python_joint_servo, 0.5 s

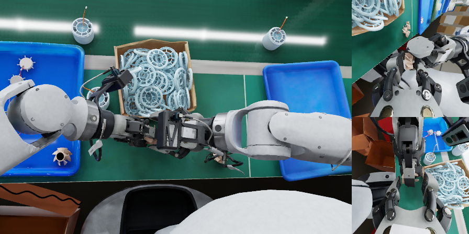R joints -35 -51 2 -117 -43 -4 32, 252 98 175, 7 80 -60, 100 -9 1, 56. L joints 47 -23 -17 -111 -33 -3 -41, 250 100 174, -8 -83 -55, -5 -55 84, 23. Camera 152 181 863, 19 -19 -96, -3 -98 19
right.servo_j([-0.616, -0.894, 0.038, -2.040, -0.751, -0.075, 0.558])
right.gripper.move(0.056)
left.servo_j([0.823, -0.402, -0.291, -1.941, -0.574, -0.049, -0.717])
left.gripper.move(0.023)

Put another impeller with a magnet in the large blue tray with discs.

right.servo_j([-0.610, -0.775, 0.009, -2.021, -0.787, -0.220, 0.474])
right.gripper.move(0.057)
left.servo_j([0.794, -0.291, -0.311, -1.919, -0.583, -0.089, -0.809])
left.gripper.move(0.000)
